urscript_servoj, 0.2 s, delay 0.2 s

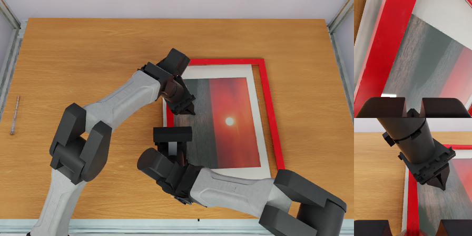R joints 63 107 56 4 49 41, 287 10 41, 87 5 -48, 4 -100 -2, 18. L joints -34 137 112 -42 14 -63, 394 -57 26, 17 -41 -90, 39 -81 44, 0. Camera 18 5 843, 40 -1 -92, 0 -100 2
servoj([1.0956, 1.8692, 0.9735, 0.0650, 0.8550, 0.7191]) # right
rq_move(194) # right
servoj([-0.6000, 2.3943, 1.9484, -0.7334, 0.2367, -1.0946]) # left
rq_move(255) # left

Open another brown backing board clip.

servoj([1.0958, 1.8682, 0.9765, 0.0605, 0.8633, 0.7221]) # right
rq_move(255) # right
servoj([-0.6004, 2.3866, 1.9467, -0.7312, 0.2449, -1.0892]) # left
